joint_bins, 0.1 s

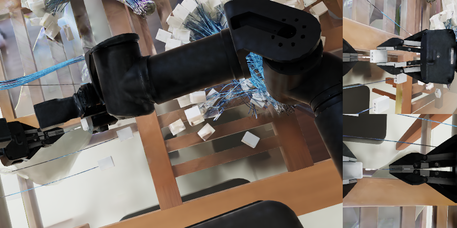R joints -77 -2 100 -83 -61 56 16, 382 142 21, -1 34 -94, 100 3 0, 24. L joints -7 55 -26 -92 20 -2 -67, 378 226 26, 2 -82 -57, -100 -3 0, 1. Camera 191 16 909, 16 -6 -98, -32 -95 0

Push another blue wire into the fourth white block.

128 128 128 128 128 128 128 0 127 128 128 128 128 129 128 0
